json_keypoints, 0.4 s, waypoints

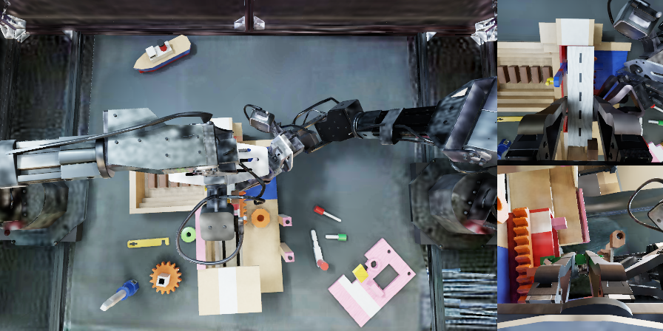R 33 10 125, -56 82 7, 14 0 99, 13. L 61 44 161, -1 -2 -100, 7 -100 2, 31. Camera 0 1 699, 12 0 -99, 1 -100 0
{"right": {"points": [100.5, -89.0, 116.2, 30.8, 9.8, 108.9, 35.3, 9.9, 141.1]}, "left": {"points": [63.0, 45.8, 280.6, 63.2, 18.1, 161.1, 59.4, 68.9, 160.2]}}

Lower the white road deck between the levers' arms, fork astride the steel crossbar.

{"right": {"points": [98.8, -88.8, 115.7, 29.7, 9.8, 114.1, 32.4, 10.0, 133.9]}, "left": {"points": [62.8, 46.2, 277.8, 61.6, 35.7, 157.8, 60.1, 55.6, 157.8]}}
